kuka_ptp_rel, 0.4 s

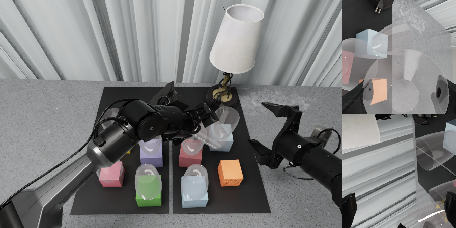R joints 1 55 -60 27 38 80, 302 -214 266, 86 37 -35, -43 14 -89, 99. L joints -47 101 -108 -10 49 -61, 315 -71 245, 46 -66 -59, 4 -65 76, 75. Camera -22 4 699, 63 1 -77, 1 -100 0

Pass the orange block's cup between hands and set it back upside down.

R: PTP_REL {A1 10.76, A2 7.42, A3 -8.19, A4 3.51, A5 3.79, A6 -0.06}
R: GRIP(99.5)
L: PTP_REL {A1 10.06, A2 -12.53, A3 17.96, A4 -13.40, A5 -8.84, A6 -9.03}
L: GRIP(67.2)
